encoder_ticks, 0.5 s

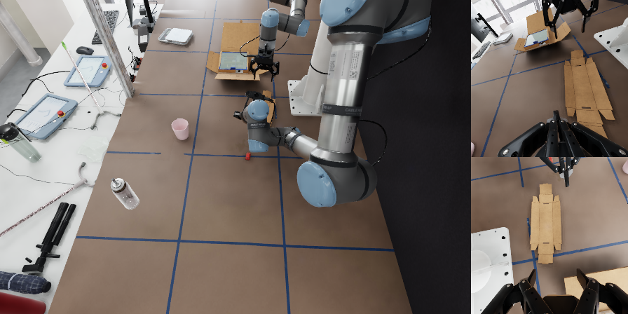R joints 15 -57 107 -86 100 2, 270 -27 94, 3 17 -98, 98 -18 0, 87. L joints -28 -98 -95 -160 -107 18, 362 220 62, 15 -59 -79, -96 10 -26, 2. Camera 372 1111 1020, 2 -57 -82, -100 -3 -1
2222,1395,3268,1072,3188,2076,87,1727,936,963,232,832,2250,2

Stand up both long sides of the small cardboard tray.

2185,1430,3280,1024,3153,2103,87,1727,936,964,232,832,2250,2
